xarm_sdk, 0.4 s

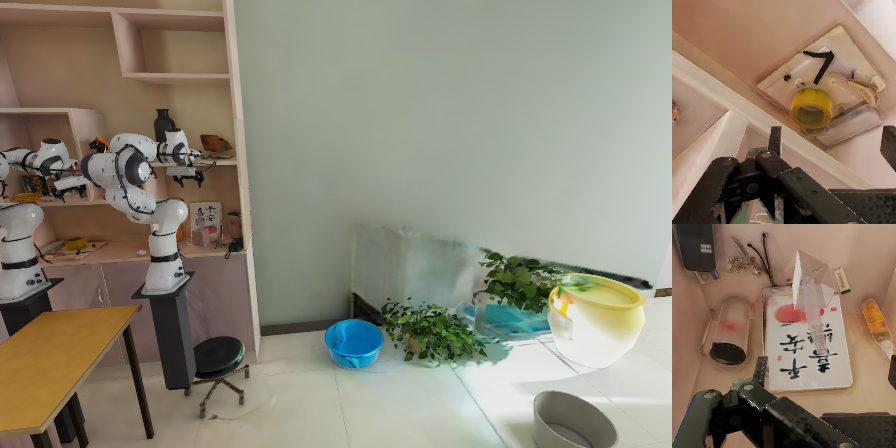R 348 -355 393, 46 1 -89, 0 100 1, 88. L 299 227 353, 44 21 -87, -68 72 -17, 72. Camera -1484 -930 711, 95 -12 -29, -12 -99 0
right.set_servo_cartesian([347.6, -355.4, 393.0, 179.3, 27.1, 179.6])
right.set_gripper_position(850)
left.set_servo_cartesian([299.0, 226.6, 353.2, -169.0, 27.6, -131.6])
left.set_gripper_position(697)

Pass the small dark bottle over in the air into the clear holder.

left.set_servo_cartesian([287.1, 178.8, 310.1, -162.3, 27.4, -111.8])
left.set_gripper_position(623)
